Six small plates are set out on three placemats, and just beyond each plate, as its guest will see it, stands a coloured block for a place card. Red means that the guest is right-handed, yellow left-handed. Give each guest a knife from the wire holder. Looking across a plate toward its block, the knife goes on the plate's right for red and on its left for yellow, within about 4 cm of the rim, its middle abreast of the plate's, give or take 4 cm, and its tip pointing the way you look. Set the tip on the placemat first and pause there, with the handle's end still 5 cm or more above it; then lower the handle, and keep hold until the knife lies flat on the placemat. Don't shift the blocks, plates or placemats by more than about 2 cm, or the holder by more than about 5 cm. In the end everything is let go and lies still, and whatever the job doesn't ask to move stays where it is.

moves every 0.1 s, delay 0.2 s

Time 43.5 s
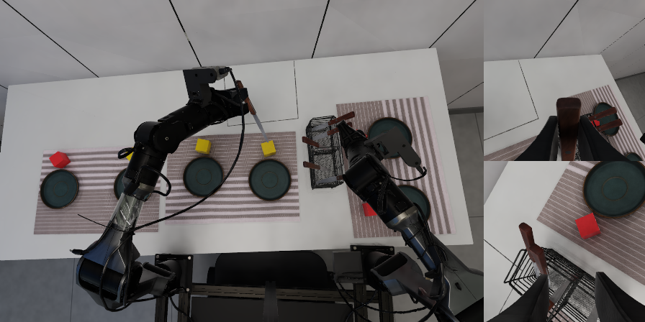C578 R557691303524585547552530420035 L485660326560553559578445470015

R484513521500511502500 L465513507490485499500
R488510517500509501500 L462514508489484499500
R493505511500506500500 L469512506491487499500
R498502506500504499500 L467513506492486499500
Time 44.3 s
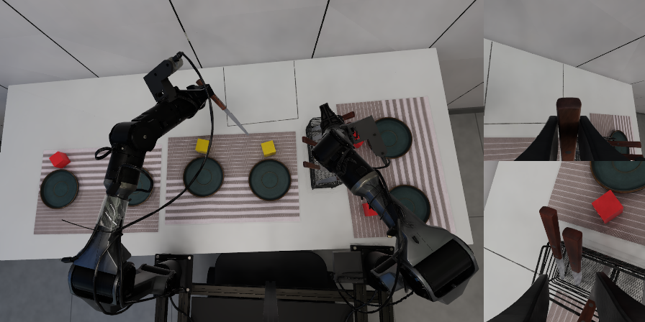C578 R549698312527586543537532413035 L463666331542562566578438508015

R502499501 L468514503492487499500
L466515503492485499500
L463515503492484499500
L468515502493486500500
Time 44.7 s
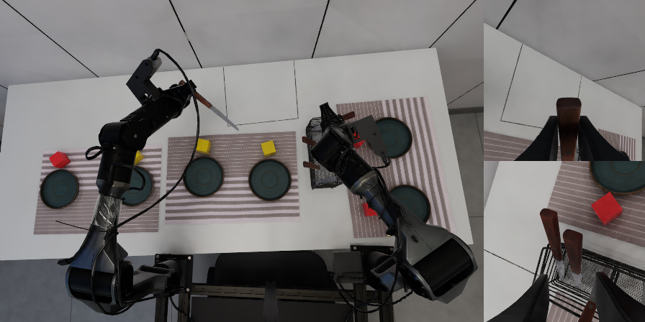C578 R549698312528586542537531412035 L452669332533566568574438525015

L465516501492485500500
L462517500492484499500
L467516500493486499500
L464518499492485499500
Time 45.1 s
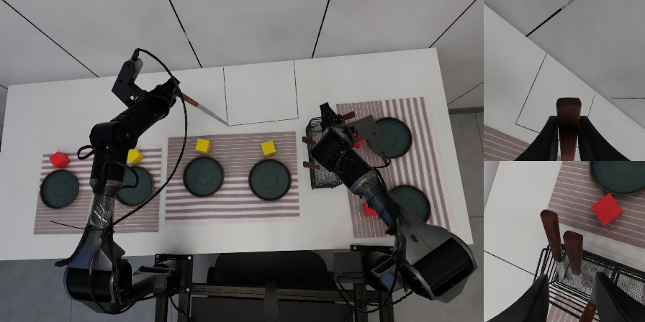C578 R550698312529586542537531412035 L441672333522570568567438541015

L462519499492484499500
L467518498492486500500
L464521498492485500500
L461523497491484499500
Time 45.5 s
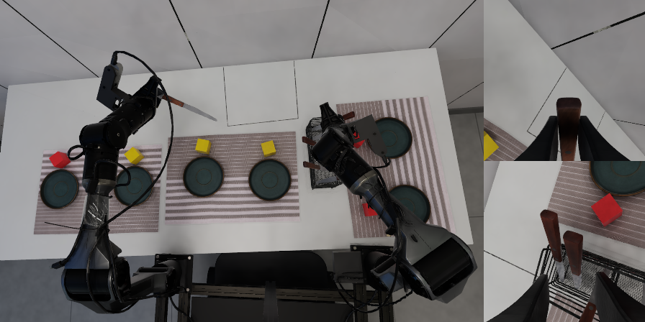C578 R550698312529586542537531412035 L429675332512573567556439556015

L465522497492486499500
L463523495492485499500
L461524494491484499500
L465523494492485500500
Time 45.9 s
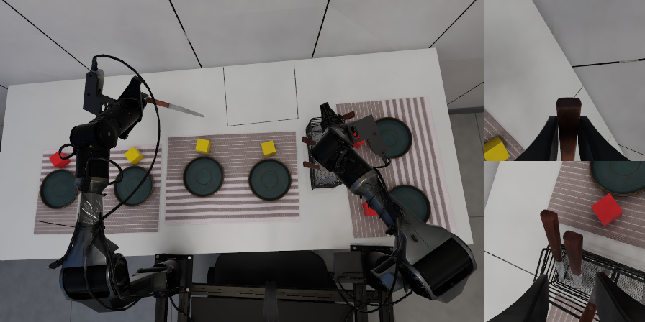C578 R550698312529586542537531412035 L418679331503576565544441567015

L463524492491484500500
L461524491492483499500
L464523491492485499500
L463524489492485499500
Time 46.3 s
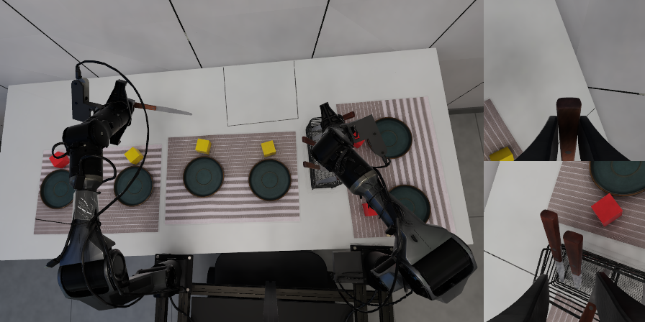C578 R550698312529586542537531412035 L407684329494580560530444577015

L462524487491484499500
L465523487492485500500
L464524485491484500500
L462524483491484499500
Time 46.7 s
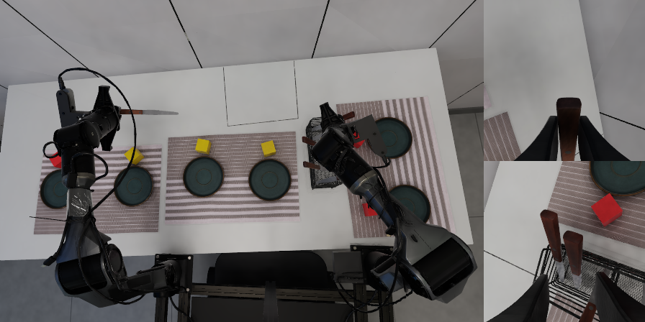C578 R550698312529586542537531412035 L395689326485583554515448584015

L464523483492485499500
L464523481492484499500
L464524480491484499500
L466524480491485499500
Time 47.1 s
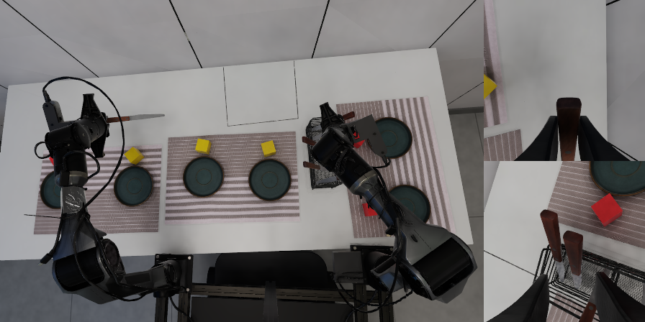C578 R550698312529586542537531412035 L384693321478586546499453588015

L466524477491484499500
L465524476491483499500
L467523476491484499500
L467524473491484498500
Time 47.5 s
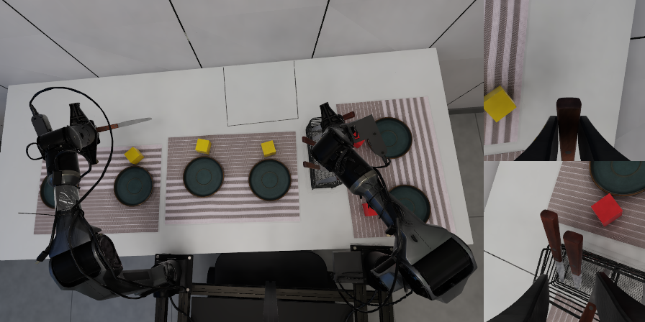C578 R550698312529586542537531412035 L373698315473589537482458589015

L467524471491484498500
L469522472491485498500
L470523469491485498500
L471524467490484498500
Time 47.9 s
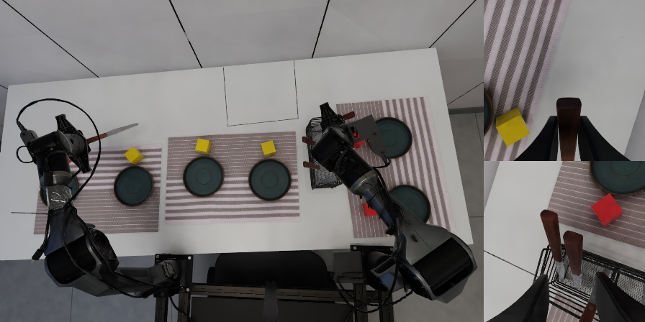C578 R550698312529586542537531412035 L363704307469592526465464586015

L473523468491485498500
L474523466490484498500
L474524464490484497500
L476523464490485497500
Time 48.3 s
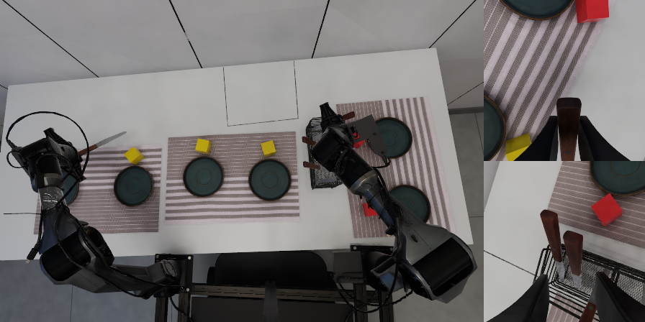C578 R550698312529586542537531412035 L355709298468594516450470581015

L477523462490484497500
L478523460490484496500
L481522462490485496500
L484524465491487496500
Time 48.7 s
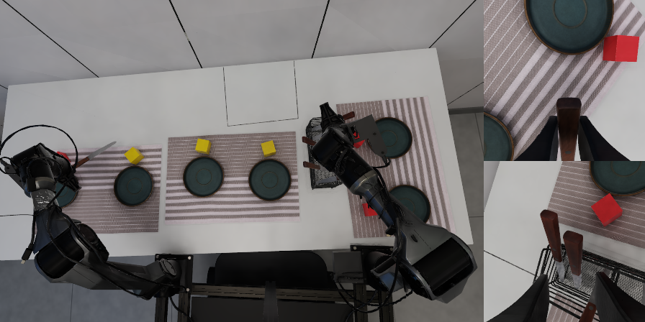C578 R550698312529586542537531412035 L347714288470595504435476572015

L488524470492489497500
L492523475493492497500
L495523482493495498500
L498522488494497499500
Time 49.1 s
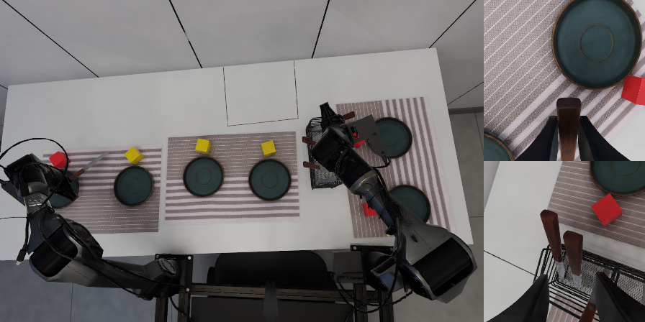C578 R550698312529586542537531412035 L343720279473596496426482564015

L498521492496499500500
L499515494497499500500
L499514494497500500500
L498513494496500500500
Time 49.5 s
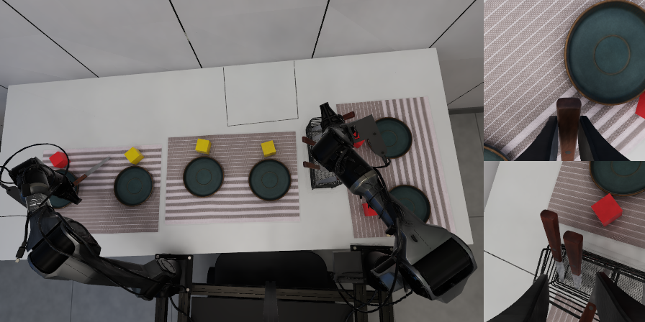C578 R550698312529586542537531412035 L342724277474596493424484563015

L499515494496500499500
L499515494496500499500
L499514494497500500500
L499514494497500500500
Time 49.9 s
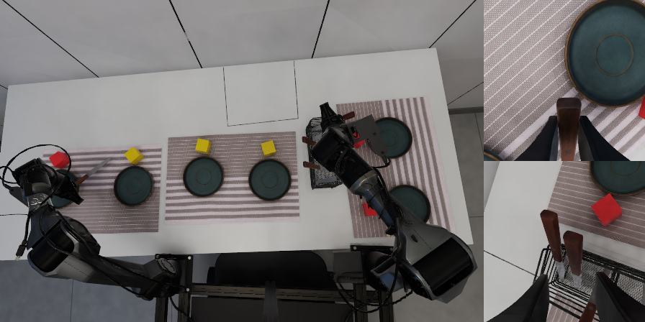C578 R550698312529586542537531412035 L342727277474596493424484563015

L499511494497500500500
L499509494496500499500
L500509494496499499500
L500509493496500499500
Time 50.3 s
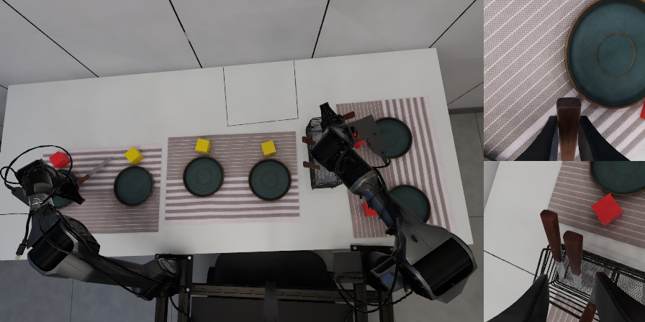C578 R550698312529586542537531412035 L342728278474596494424483563015

L500508494496500499500
L500508494496500499500
L500507494496500499500
L500505496
L500502498
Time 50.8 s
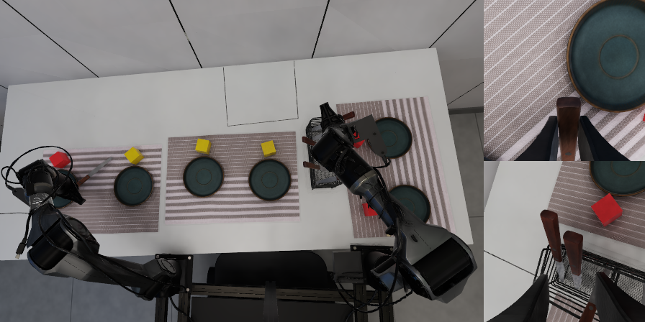C578 R550698312529586542537531412035 L342729277474596492423484562015

hold
hold
hold
R501503501499500500500 L502501498500498499500
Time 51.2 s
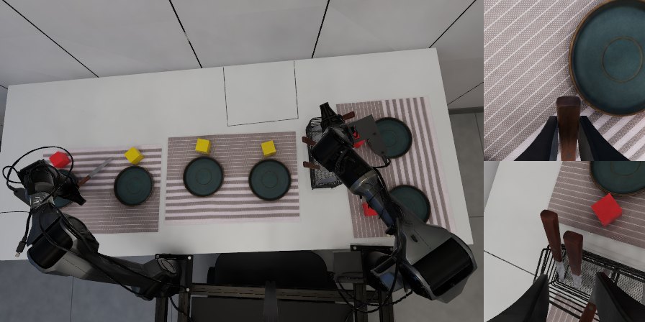C578 R550698312529586542537531412035 L342730276474596491423485563015

R503507503497501499500 L503502497500496498500
R506514506495502499500 L507507492502491495500
R509519508493503498500 L511513488504487492500
R511521507492503498500 L516517485507483490500
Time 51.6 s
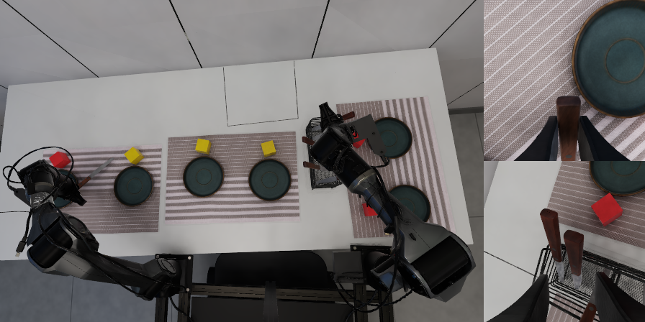C578 R549699313530586541537529412035 L342731275476597490422487561015

R510519505492503499500 L520519484509480490500
R507514503494502500500 L522518486510480491500
R505509502495502500500 L522515489511480492500
R503505500497501500500 L522513492512480493500
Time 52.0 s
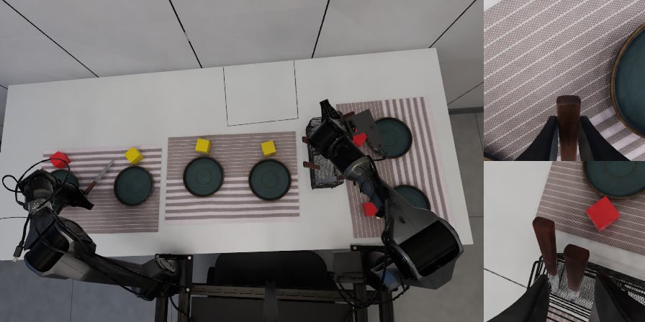C578 R552705315533588534535522409035 L348737269489599492411494544015

R502502499 L523513493513479494500
R502501498498501501495 L523513495513479495500
R502501498498501501495 L523512497513479495500
R502501499498500501490 L519510500512482496500
